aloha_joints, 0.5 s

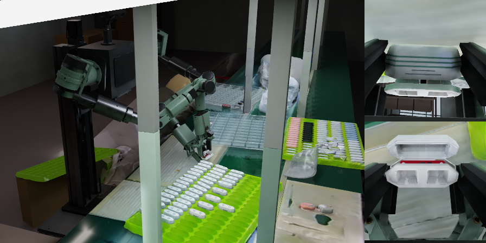R joints 159 -108 -113 -58 19 114 66, 436 19 45, 12 -2 -99, -26 -97 -1, 63. L joints 16 93 29 -106 -15 93 49, 433 22 12, 76 -20 -62, 25 97 0, 62. Camera 938 -1677 846, -32 88 -34, 94 34 0
[0.271, 1.622, 0.509, -1.856, -0.258, 1.622, 0.854, 0.83, 2.774, -1.892, -1.966, -1.005, 0.328, 1.988, 1.155, 0.84]

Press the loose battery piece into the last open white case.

[0.271, 1.618, 0.509, -1.858, -0.264, 1.614, 0.859, 0.78, 2.775, -1.894, -1.966, -1.011, 0.328, 1.990, 1.157, 0.80]
